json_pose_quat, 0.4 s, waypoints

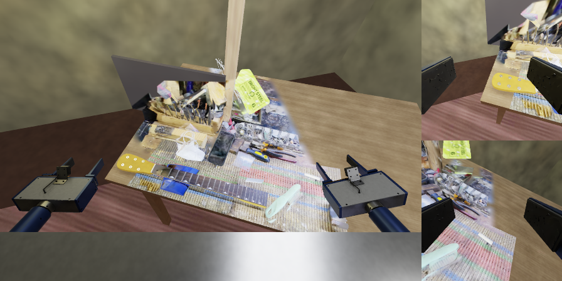R 443 -396 211, 92 1 -38, 13 -95 29, 86. L 444 393 210, 92 0 -38, -1 -100 -2, 86. Base. Camera 116 -1 761, 61 0 -79, 0 -100 0
{"right": {"position": [0.443, -0.396, 0.211], "rotation": [0.084, 0.820, 0.134, 0.549], "gripper": 0.086}, "left": {"position": [0.444, 0.393, 0.210], "rotation": [0.005, -0.831, 0.012, -0.556], "gripper": 0.086}, "base": [0.000, 0.000, 0.000]}

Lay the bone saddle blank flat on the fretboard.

{"right": {"position": [0.443, -0.396, 0.210], "rotation": [0.084, 0.821, 0.134, 0.549]}, "left": {"position": [0.444, 0.392, 0.210]}, "base": [0.019, 0.004, 0.038]}
